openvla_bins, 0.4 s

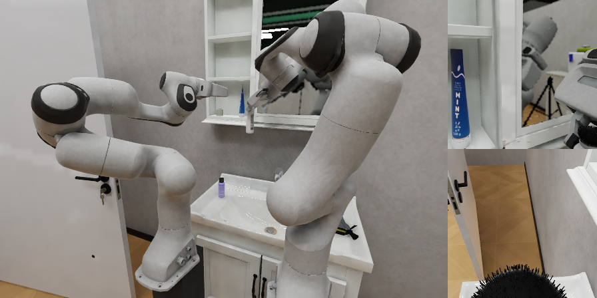R 127 -192 979, -62 59 52, 46 -25 85, 40. L -10 -255 964, 79 2 61, 59 22 -78, 55. Camera 567, 0 -96 -26

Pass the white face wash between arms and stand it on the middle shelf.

126 92 121 128 128 128 116 140 132 113 128 134 131 181
